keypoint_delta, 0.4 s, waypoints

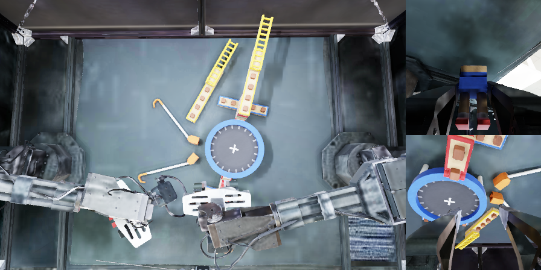R 25 692 -50, 0 96 27, -100 1 -4, 44. L -216 695 -131, -40 89 -23, 49 -1 -87, 30. Camera 853, -1 99 11, 100 1 0

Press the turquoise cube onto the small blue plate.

R490518449500500503491499496 L502509501479498528508497476
